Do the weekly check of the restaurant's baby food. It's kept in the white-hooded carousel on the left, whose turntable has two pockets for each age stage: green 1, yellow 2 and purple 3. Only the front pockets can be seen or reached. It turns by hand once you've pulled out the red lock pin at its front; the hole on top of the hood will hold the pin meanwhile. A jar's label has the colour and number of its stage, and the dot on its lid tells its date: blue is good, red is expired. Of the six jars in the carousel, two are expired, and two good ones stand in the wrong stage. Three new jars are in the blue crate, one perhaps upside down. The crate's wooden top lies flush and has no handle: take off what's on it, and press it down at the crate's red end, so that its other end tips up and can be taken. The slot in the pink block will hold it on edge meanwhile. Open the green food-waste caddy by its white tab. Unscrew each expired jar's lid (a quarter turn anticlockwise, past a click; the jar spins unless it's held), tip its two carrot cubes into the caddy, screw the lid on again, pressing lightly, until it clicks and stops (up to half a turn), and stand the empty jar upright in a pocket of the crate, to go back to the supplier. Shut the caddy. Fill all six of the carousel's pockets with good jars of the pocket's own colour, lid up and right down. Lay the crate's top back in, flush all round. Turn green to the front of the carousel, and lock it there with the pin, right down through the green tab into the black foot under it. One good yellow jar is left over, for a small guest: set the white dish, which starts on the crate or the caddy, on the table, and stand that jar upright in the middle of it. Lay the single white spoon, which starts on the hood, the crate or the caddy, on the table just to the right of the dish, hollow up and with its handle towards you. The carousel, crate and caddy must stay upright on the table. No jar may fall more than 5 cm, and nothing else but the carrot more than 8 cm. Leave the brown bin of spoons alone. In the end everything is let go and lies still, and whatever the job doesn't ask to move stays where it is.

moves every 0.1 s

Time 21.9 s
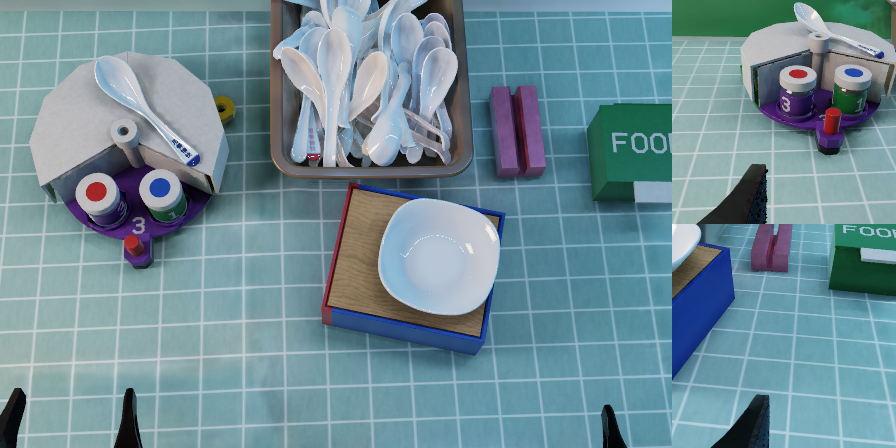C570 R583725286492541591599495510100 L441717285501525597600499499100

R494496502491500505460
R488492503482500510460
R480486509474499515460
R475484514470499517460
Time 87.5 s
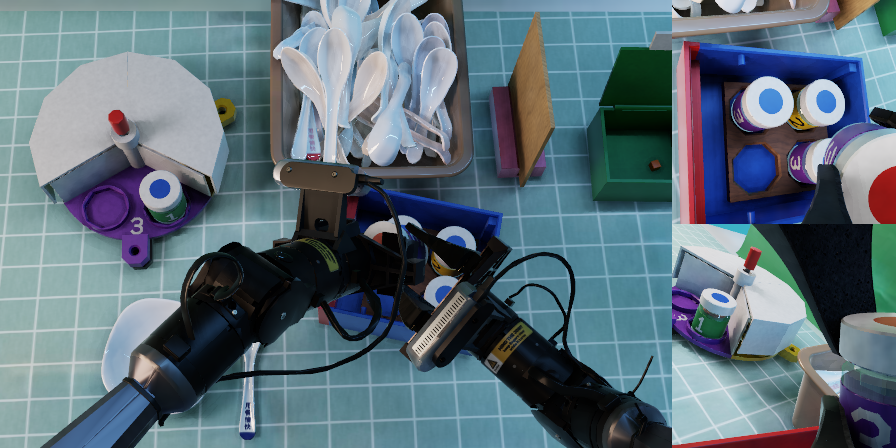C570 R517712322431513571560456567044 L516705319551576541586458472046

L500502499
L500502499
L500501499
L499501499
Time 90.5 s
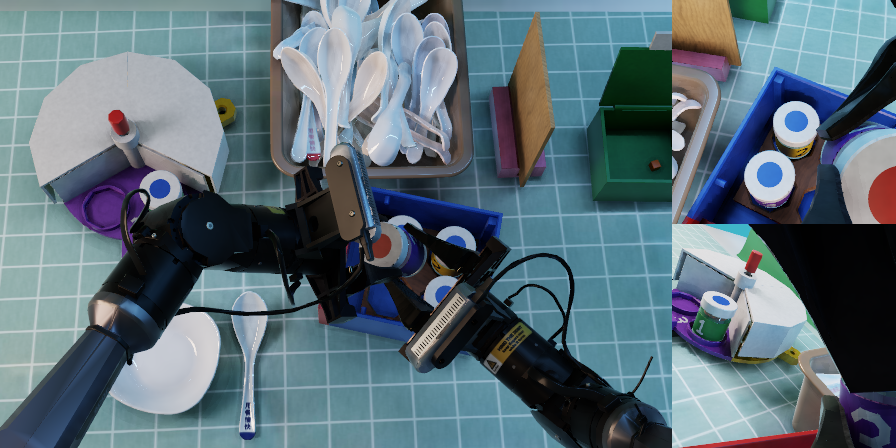C570 R516711321430512571560455567044 L515705318574566517522500402046

L499496499501503501490
L499496499501503501490
L500497499
R501502500 L500498498
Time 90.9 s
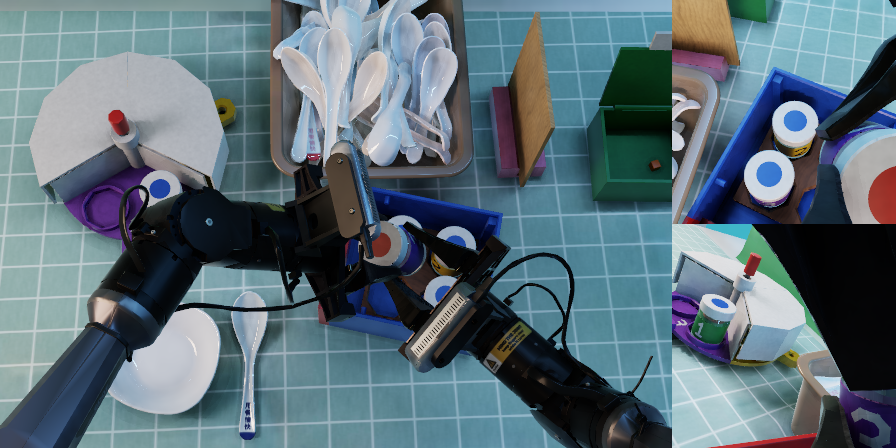C570 R516711322430512571560455566044 L515705318574566516521499402046

R501503500 L500498499
R501503500
R501503500
R501503500
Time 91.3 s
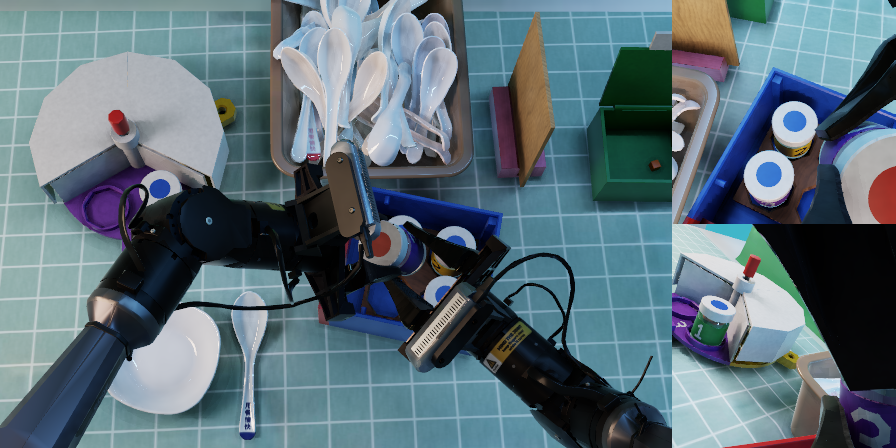C570 R516710322430511571560455566044 L514705318574566515521499402046

R501503500
R501503500
R501503500
R501503500
R501503500
R501503500
R501503500
R501503500
R501503500
R501503500
R501503500
R501503500
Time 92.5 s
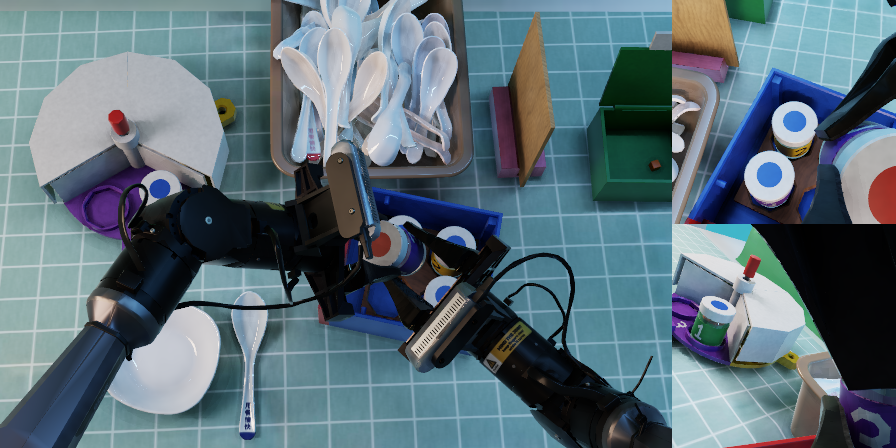C570 R516710322430511571560455566044 L514705318574566515520500402046

R501502500
R501502500
R501502500
R501502500
R500502500
hold
R500502500
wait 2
R500502500
L500502500498496500490
L501503500497493499490
R500501500499500500527 L502503501496492499490
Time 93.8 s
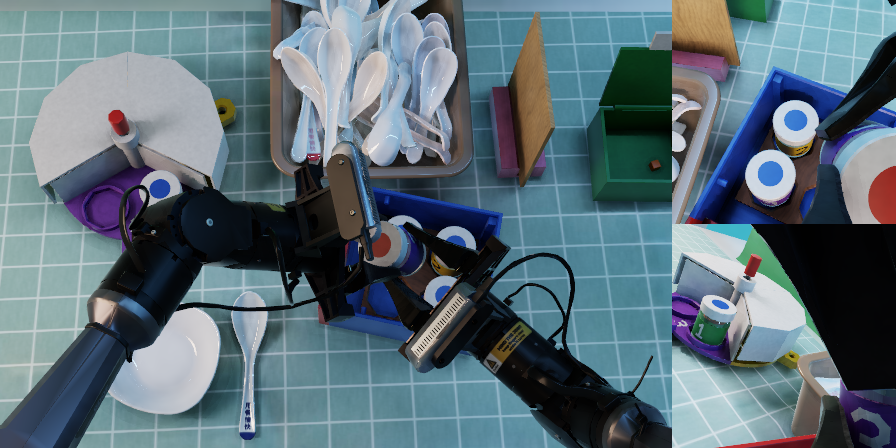C570 R516711321430512571560456567046 L514705318573566516520501402046

R500501500500500500527 L502504501495492499490
R500499500501500500522 L501503502495492498490
R496489500504499502500 L502503501493491497490
R510485487505498503500 L503503502492491497490
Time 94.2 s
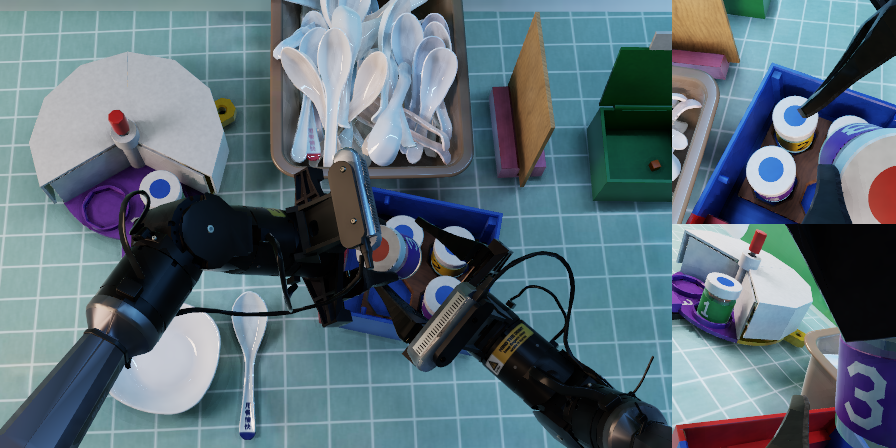C570 R518714321432517571560457568069 L514705317572567516519504402046

R525484474505499503500 L503503503492491496490
R544486466498505501500 L504509503487487502490
R553488466492511499500 L505515503482484508490
R563493471484519501500 L505523504480478516490
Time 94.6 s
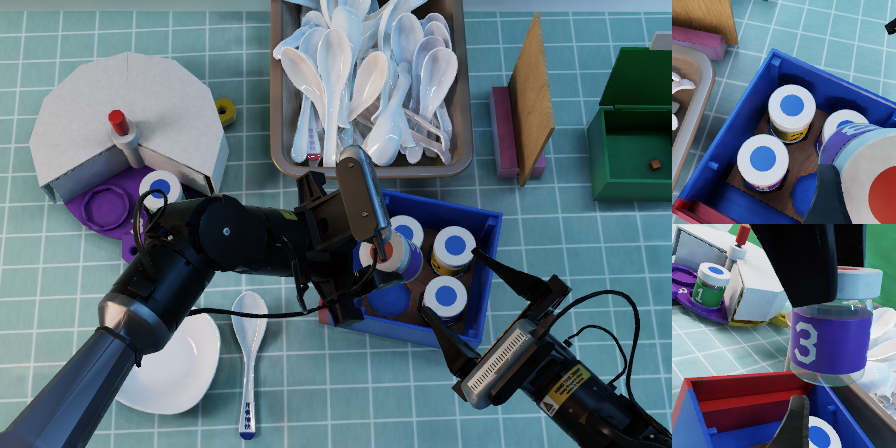C570 R533710312437520575565460565069 L515707317566573516527496404046

R571499475479525503500 L504527505479474521490
R577501476476530508500 L504529504483469523490
R579502475475532512500 L503530505487466524490
R572502476477532514500 L502530505492467521490
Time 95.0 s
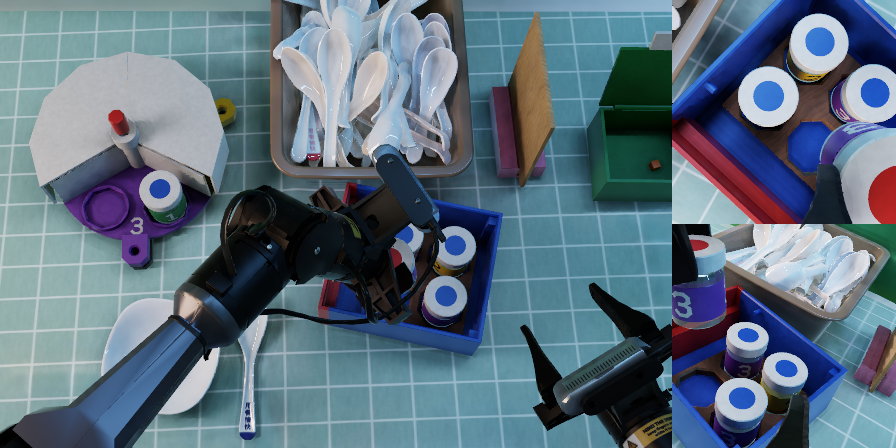C570 R559710305464537586587480545069 L517716317539590518554493416046

R563503477479531514500 L501529505497470517490
R544498484486523511500 L500525505499479509490
R529496490491517508500 L501522504499486503490
R514494495497509505500 L501514504499492500490
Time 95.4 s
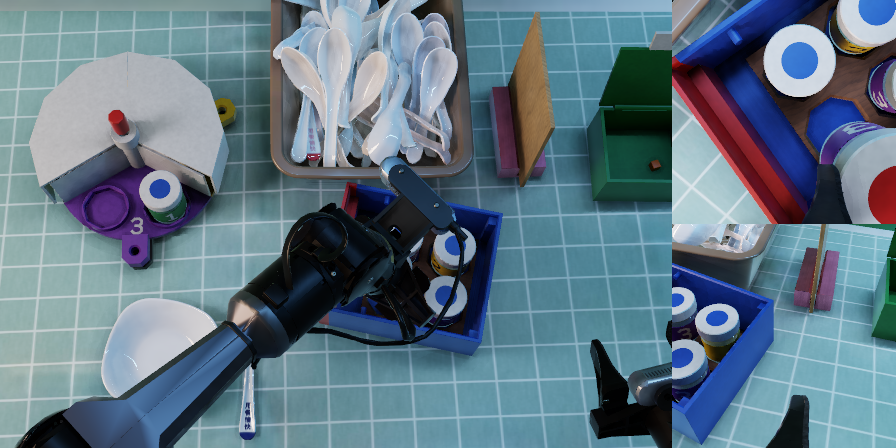C570 R574712300482550585597497522069 L517723318523595522568501427046

R505492499500504502500 L502509503499494499490
R501491501 L502506502499494499490
R500491501 L502504502500495498490
R500491501503499499500 L502504502500495498490
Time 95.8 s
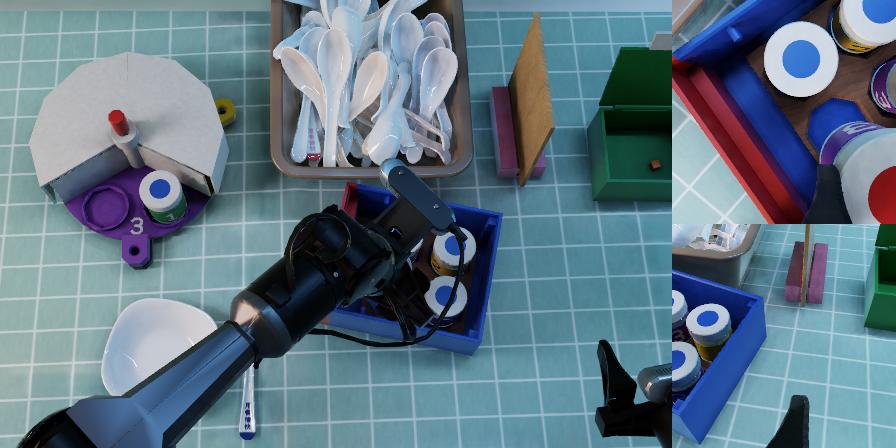C570 R576712299484551585598499519069 L517724318523595522569501427046

R499492501503499499500 L502504502499495498490
R499493501 L502503502499496499490
R499496501 L501502501
R499497501
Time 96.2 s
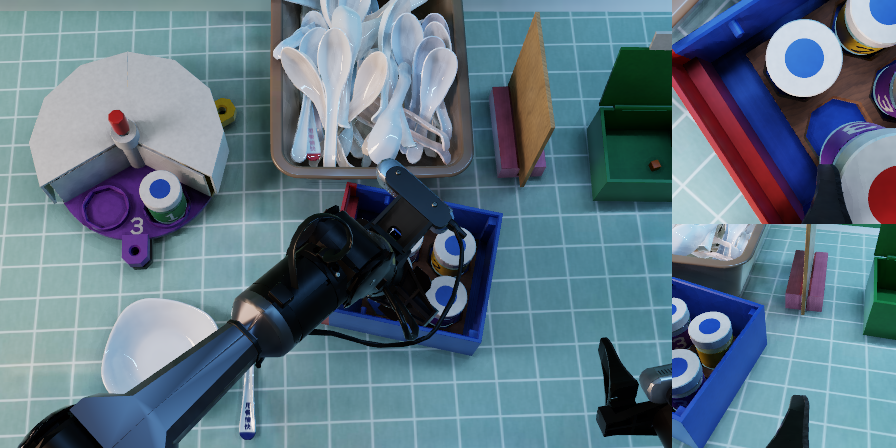C570 R575710300484549586598499519069 L517725318523595522571499430046

hold
hold
hold
hold
